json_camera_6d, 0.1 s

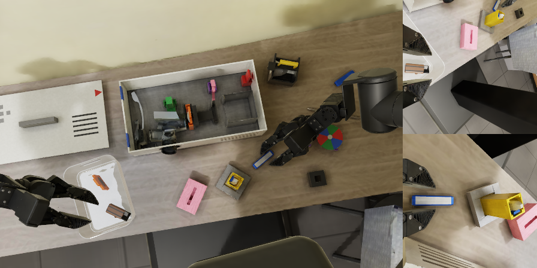R 186 58 977, -47 50 73, -63 -77 13, 33. L -252 171 781, 60 36 71, -36 92 -16, 38. Camera 990, 0 -17 -99
{"right": {"position": [0.186, 0.058, 0.977], "rotation": [-0.619, 0.399, -0.676, -0.631, -0.766, 0.126], "gripper": 0.033}, "left": {"position": [-0.252, 0.171, 0.781], "rotation": [0.713, 0.163, -0.682, -0.362, 0.919, -0.159], "gripper": 0.038}}

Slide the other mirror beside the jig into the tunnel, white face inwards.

{"right": {"position": [0.188, 0.059, 0.976], "rotation": [-0.615, 0.398, -0.680, -0.632, -0.765, 0.124], "gripper": 0.032}, "left": {"position": [-0.256, 0.171, 0.783], "rotation": [0.711, 0.202, -0.674, -0.392, 0.909, -0.141], "gripper": 0.032}}
